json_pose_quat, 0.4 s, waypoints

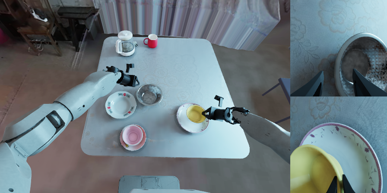R 509 -305 77, 40 41 -82, 0 -89 -45, 7. L 698 114 103, 28 -54 -79, -38 -82 43, 41. Base. Head 0 60. Camera 163 62 866, 50 -1 -87, 1 -100 2
{"right": {"position": [0.509, -0.305, 0.077], "rotation": [0.228, -0.952, 0.050, -0.200], "gripper": 0.007}, "left": {"position": [0.698, 0.114, 0.103], "rotation": [0.258, 0.935, -0.149, 0.193], "gripper": 0.041}, "base": [0.000, 0.000, 0.000], "head": [0.000, 1.053]}

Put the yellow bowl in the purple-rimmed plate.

{"right": {"position": [0.502, -0.306, 0.069], "rotation": [0.230, -0.951, 0.048, -0.199], "gripper": 0.000}, "left": {"position": [0.699, 0.114, 0.103], "gripper": 0.042}}
